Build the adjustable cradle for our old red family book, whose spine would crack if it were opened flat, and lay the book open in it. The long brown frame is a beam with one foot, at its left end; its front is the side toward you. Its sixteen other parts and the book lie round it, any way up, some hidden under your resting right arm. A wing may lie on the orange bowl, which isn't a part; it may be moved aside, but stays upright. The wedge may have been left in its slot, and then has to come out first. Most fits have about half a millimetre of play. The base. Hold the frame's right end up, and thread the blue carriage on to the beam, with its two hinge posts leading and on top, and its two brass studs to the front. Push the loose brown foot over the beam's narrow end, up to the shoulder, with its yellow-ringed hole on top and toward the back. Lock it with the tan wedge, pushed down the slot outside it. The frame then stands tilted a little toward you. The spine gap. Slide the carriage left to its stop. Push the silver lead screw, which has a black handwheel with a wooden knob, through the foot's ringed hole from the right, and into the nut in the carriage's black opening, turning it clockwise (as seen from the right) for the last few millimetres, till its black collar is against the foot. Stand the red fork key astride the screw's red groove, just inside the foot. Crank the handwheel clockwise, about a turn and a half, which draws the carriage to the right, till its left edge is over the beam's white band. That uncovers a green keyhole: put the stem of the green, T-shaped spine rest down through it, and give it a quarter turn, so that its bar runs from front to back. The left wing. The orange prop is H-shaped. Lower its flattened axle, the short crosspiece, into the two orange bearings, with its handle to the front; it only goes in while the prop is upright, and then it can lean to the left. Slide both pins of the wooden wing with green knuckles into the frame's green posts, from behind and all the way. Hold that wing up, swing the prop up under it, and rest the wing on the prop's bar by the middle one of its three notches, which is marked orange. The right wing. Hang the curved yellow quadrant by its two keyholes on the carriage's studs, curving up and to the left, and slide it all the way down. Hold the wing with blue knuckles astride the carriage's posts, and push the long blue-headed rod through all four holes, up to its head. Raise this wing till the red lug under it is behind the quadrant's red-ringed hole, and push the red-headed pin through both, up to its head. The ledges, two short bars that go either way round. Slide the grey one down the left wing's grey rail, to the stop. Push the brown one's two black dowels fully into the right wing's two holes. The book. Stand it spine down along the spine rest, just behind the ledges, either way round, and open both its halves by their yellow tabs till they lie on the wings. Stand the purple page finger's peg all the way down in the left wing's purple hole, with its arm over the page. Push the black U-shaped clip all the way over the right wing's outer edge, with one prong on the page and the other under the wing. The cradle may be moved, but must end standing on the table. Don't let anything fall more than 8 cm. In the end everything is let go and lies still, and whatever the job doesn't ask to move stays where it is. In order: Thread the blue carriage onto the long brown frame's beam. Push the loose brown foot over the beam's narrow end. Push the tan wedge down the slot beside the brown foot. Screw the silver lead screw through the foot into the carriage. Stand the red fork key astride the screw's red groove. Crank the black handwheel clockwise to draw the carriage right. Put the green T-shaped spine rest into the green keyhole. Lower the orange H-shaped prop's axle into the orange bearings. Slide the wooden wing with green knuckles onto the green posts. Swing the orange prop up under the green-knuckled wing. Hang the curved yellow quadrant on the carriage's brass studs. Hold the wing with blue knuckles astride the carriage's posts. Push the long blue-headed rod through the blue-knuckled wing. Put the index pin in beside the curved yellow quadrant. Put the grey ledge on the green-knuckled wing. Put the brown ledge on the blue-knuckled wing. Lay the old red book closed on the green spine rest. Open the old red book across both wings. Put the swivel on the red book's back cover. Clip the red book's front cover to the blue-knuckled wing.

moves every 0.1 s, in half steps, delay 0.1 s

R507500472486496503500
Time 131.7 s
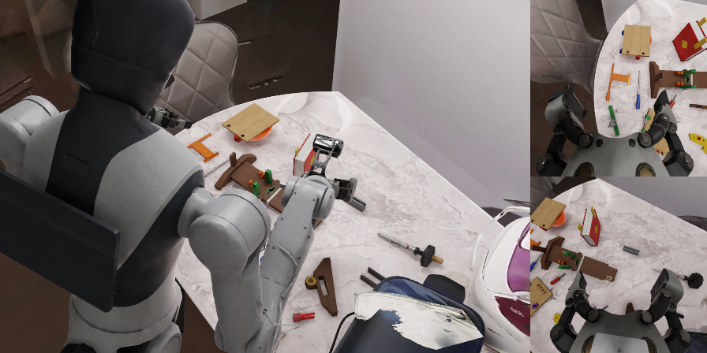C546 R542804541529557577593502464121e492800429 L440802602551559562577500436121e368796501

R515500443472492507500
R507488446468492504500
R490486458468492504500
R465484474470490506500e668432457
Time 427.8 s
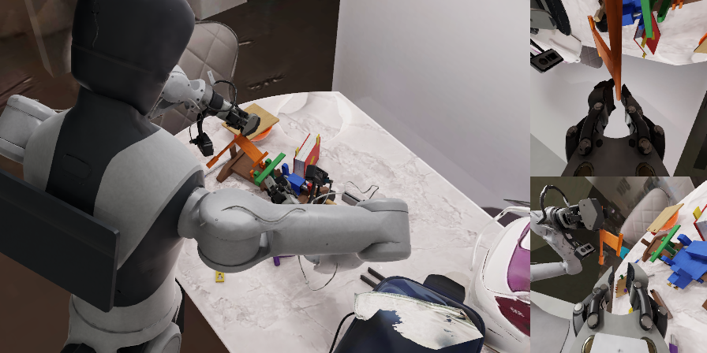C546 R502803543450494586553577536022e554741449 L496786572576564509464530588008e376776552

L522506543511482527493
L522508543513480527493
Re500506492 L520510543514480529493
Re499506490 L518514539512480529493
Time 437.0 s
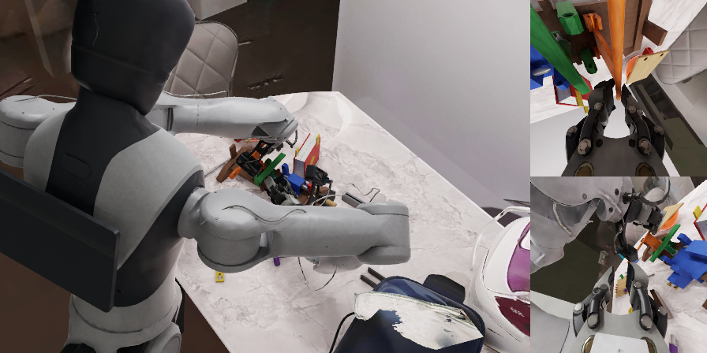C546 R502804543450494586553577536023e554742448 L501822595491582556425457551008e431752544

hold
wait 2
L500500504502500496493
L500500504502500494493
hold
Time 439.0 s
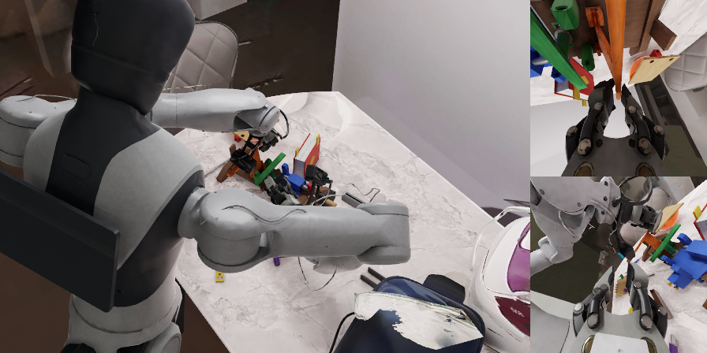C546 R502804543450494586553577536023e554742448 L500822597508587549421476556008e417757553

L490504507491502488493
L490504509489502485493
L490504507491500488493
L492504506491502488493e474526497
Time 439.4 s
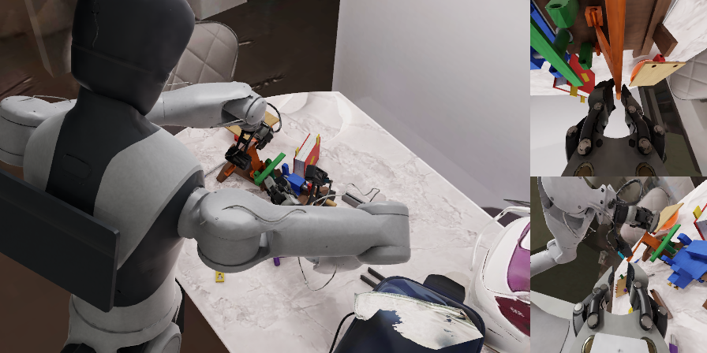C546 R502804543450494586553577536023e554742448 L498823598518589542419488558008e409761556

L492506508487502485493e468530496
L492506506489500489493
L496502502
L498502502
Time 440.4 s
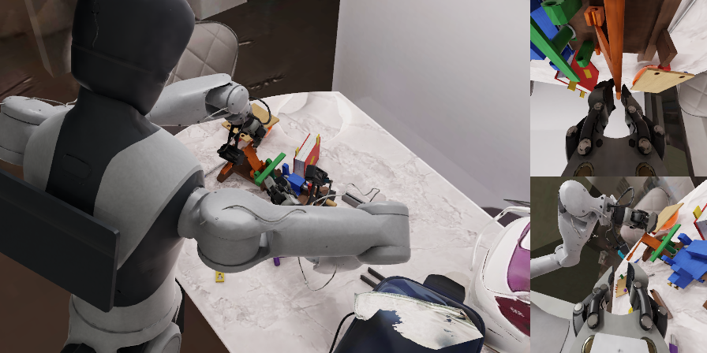C546 R502804543450494586553577536023e554742448 L496824600534589529421510561008e400767556

L485514511479504473493
L485516511479502475493
L487518511479502475493
L487518513479502475493
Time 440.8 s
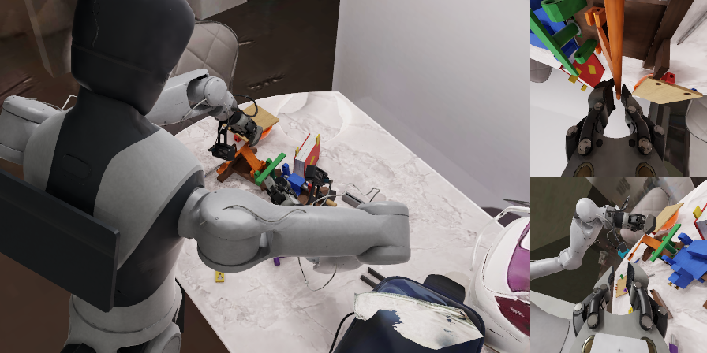C546 R502804543450494586553577536023e554742448 L494827602552584514428535561008e392772555

L487520511479502475493e493524480
L489520511479502475493e503522478
L490520509479502477493
L492518508483500481493
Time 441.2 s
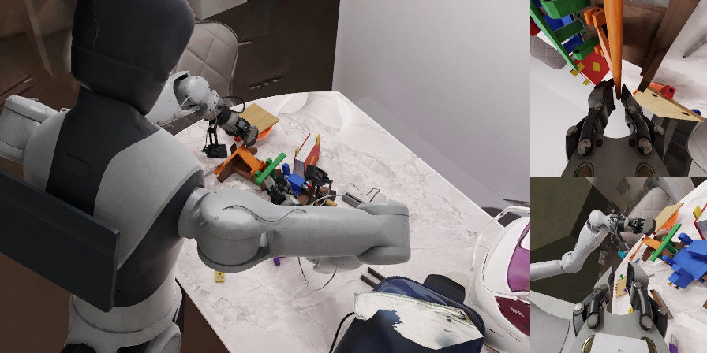C546 R502804543450494586553577536023e554742448 L493830604568574500439556556008e390775552

L494514506485500485493
L494514506487502487493e526504491
L496514504487502487493e534502490
L496514504485500485493
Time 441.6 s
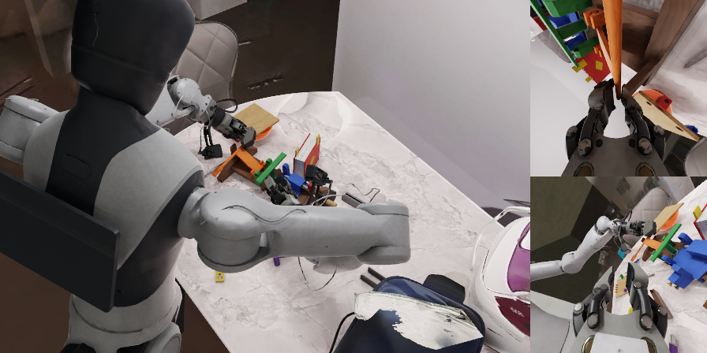C546 R502804543450494586553577536023e554742448 L492832605576564491448569551008e393775551

L498510504489500491493
L498504502
hold
hold
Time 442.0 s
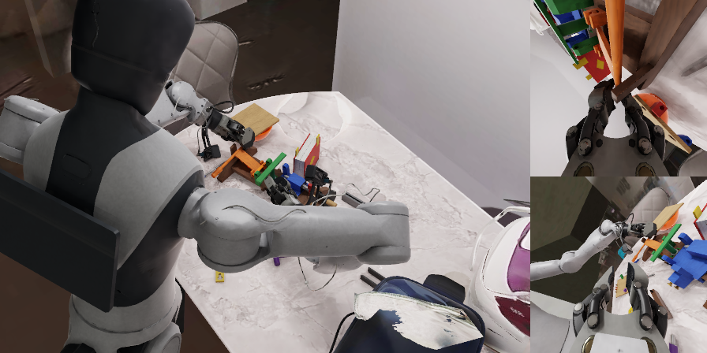C546 R502804543450494586553577536023e554742448 L491834605580559488452574547008e396774551

hold
L500500500500500500519
L500500500500498500519
L500500500500498500515
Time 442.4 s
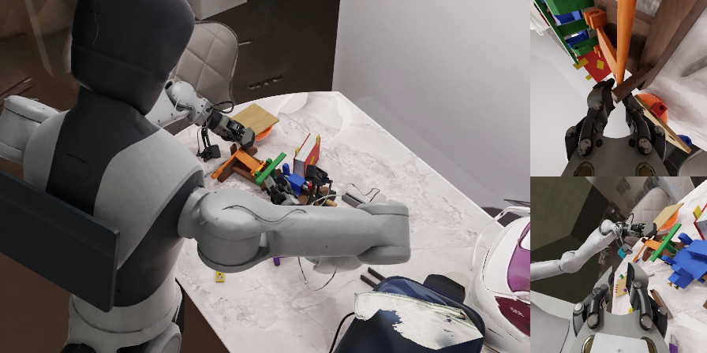C546 R502804543450494586553577536023e554742448 L491834605580559488452575546017e396774551

hold
L500496504
L500496504
L500498504
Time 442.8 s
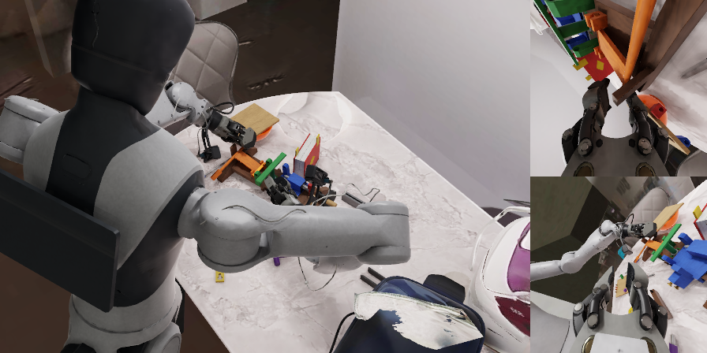C546 R502804543450494586553577536023e554742448 L491834604580559488452575546026e395775550

L500498504
L500498504
L500498504
L500498504
L500498504
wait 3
L480478503504500502500
L458458504508502504500
L460446496520504507500
L473442485531504512500e450536467
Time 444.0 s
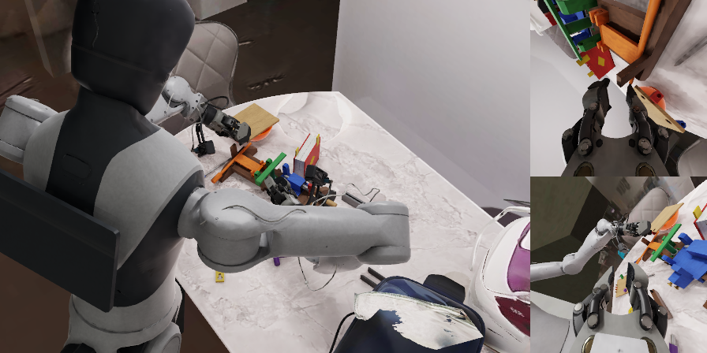C546 R502804543450494586553577536023e554742448 L486828606578562491450571550026e389778549

L485442475537506514500e462532466
L489440477537504512500
L487448479537506512500
L489454477537508510500
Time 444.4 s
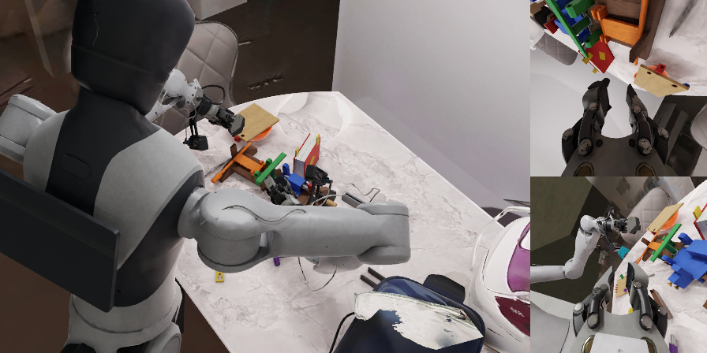C546 R502804543450494586553577536023e554742448 L482816603571570507445550567026e380782544

L489460477537506510500
L489460477539506510500
L489464475539508510500
L489466475538508508500
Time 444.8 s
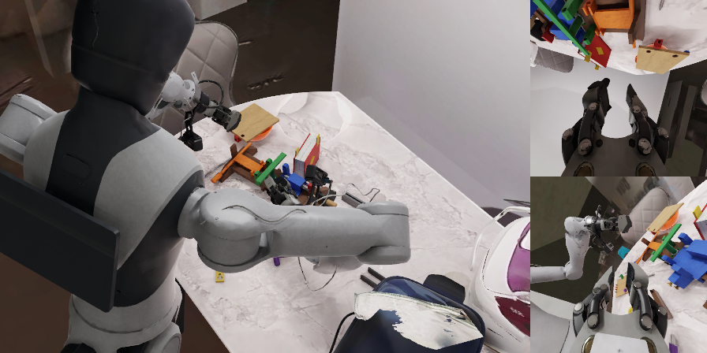C546 R502804543450494586553577536023e554742448 L480807600567571524445525579026e373783543

L489470477536508506500
L489474477536508506500
L489476477538508506500e471504483
L491478474536510506500e471504483
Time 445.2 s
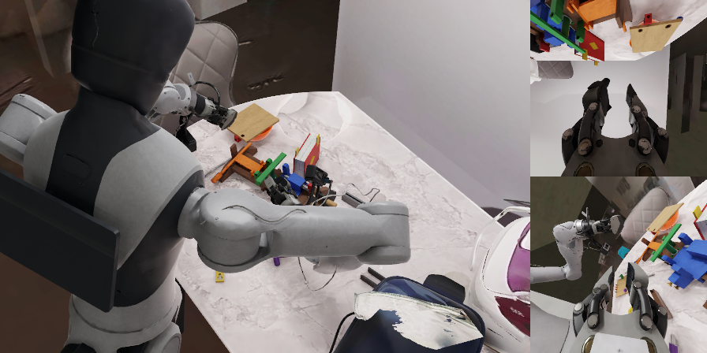C546 R502804543450494586553577536023e554742448 L477800598565564541448498585026e366783542

L491482474536510504500
L489482477536510504500
L489488473534512504500
L489486475536512504500
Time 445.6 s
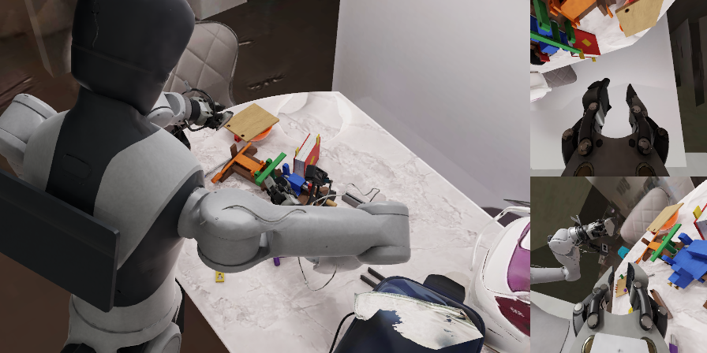C546 R502804543450494586553577536023e554742448 L475795595566553553454473584026e359782539

L487490475536512504500
L489492477536512502500
L489496477534512502500
L489498475534514502500
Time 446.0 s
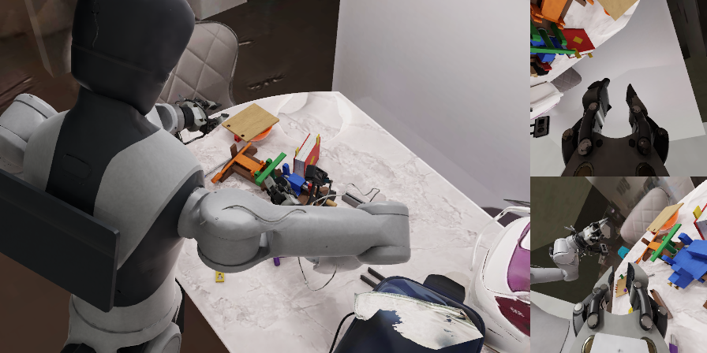C546 R502804543450494586553577536023e554742448 L472791592570537561461449576026e351780538

L489496477534516502500
L487498477534514502500
L487500479534514502500e465486486
L489504477532516502500e467486486
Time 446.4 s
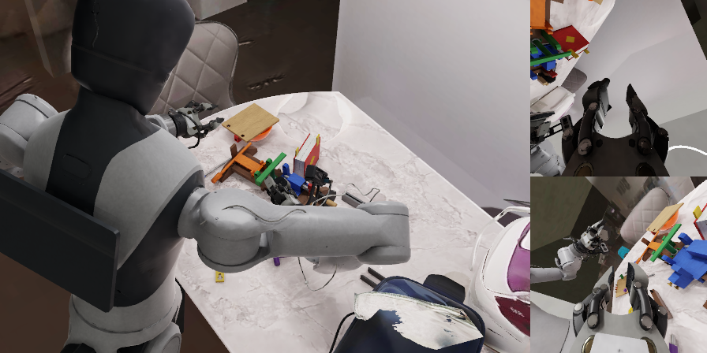C546 R502804543450494586553577536023e554742448 L470788588576521562468429563026e343776537

L485506481532516502500
L485504481534516502500
L487506481532518502500
L487508481532518502500
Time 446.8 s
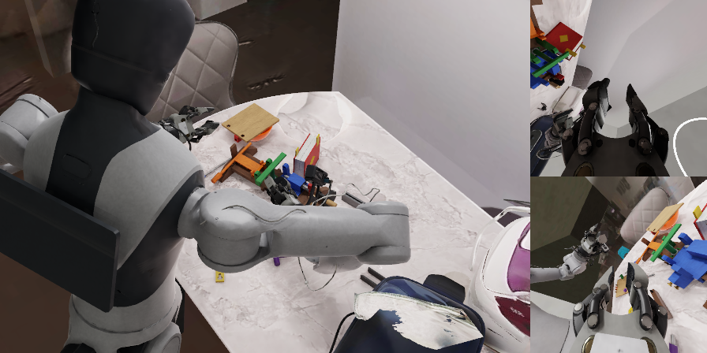C546 R502804543450494586553577536023e554742448 L468787584583505555475415546026e337772535

L485508483532518504500
L487510483532518504500
L487508485532518502500
L487508483532520502500
